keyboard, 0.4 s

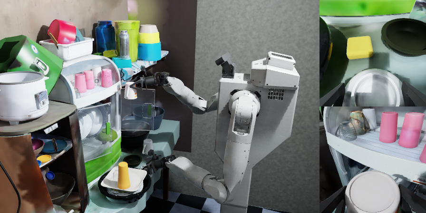R -177 503 1774, -97 14 -18, -18 0 98, 66. L -96 1056 1718, -83 43 37, 41 0 91, 73. Base. Head -7 36. Camera 1116, 0 34 94, 100 0 0

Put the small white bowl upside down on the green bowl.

R> a23 r38 s14 x15
